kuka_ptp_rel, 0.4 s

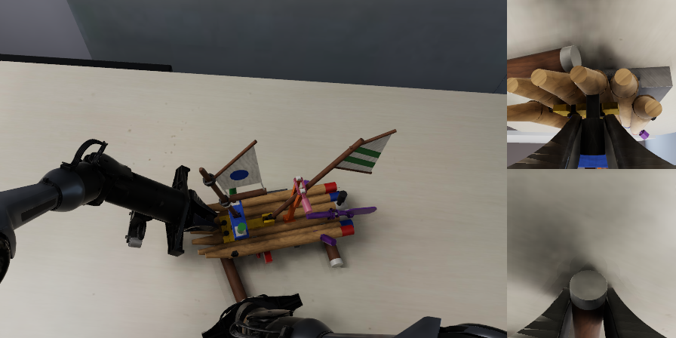R joints 77 105 -43 -35 20 -105, 159 -4 16, 30 17 -94, -46 89 1, 21. L joints -16 101 -52 -69 52 -59, 301 84 80, 9 -73 -68, 99 14 -1, 16. Camera -8 -31 734, 55 6 -83, 10 -99 0

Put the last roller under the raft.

R: PTP_REL {A1 -2.26, A2 4.47, A3 -7.69, A4 3.50, A5 3.70, A6 -2.51}
R: GRIP(0.0)
L: GRIP(0.0)
